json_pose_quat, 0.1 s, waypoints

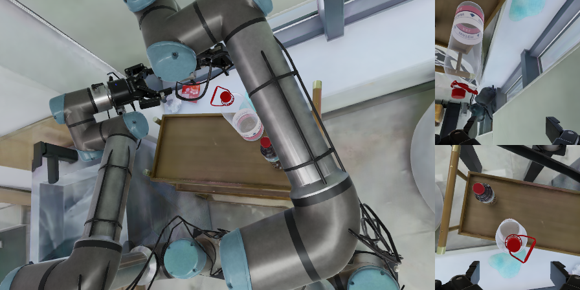R 490 137 691, -3 0 -100, -18 98 1, 87. L 519 308 644, 49 -71 -50, 82 57 0, 87. Camera 139 -187 1347, 23 39 -89, 11 -92 -37
{"right": {"position": [0.490, 0.137, 0.691], "rotation": [0.016, 0.089, -0.996, -0.002], "gripper": 0.087}, "left": {"position": [0.519, 0.308, 0.644], "rotation": [0.442, 0.402, 0.768, -0.230], "gripper": 0.087}}

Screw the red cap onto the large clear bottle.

{"right": {"position": [0.490, 0.137, 0.689], "rotation": [0.021, 0.085, -0.996, -0.001]}, "left": {"position": [0.519, 0.309, 0.645], "rotation": [0.442, 0.401, 0.769, -0.231], "gripper": 0.088}}
